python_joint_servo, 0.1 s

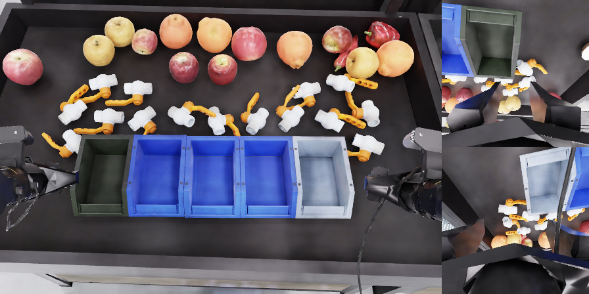R joints -1 62 -36 -3 40 12, 251 -308 237, 50 -6 -86, 19 98 4, 86. L joints 2 72 -36 2 31 -4, 280 312 207, 49 2 -87, -9 100 -2, 37. Camera -3 1 845, 48 0 -88, 0 -100 1
right.servo_j([-0.018, 1.075, -0.629, -0.048, 0.692, 0.206])
right.gripper.move(0.086)
left.servo_j([0.034, 1.261, -0.634, 0.030, 0.545, -0.067])
left.gripper.move(0.037)

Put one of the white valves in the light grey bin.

right.servo_j([-0.069, 1.433, -0.949, -0.055, 0.918, 0.255])
left.servo_j([0.030, 1.623, -0.948, 0.008, 0.733, 0.005])
left.gripper.move(0.036)
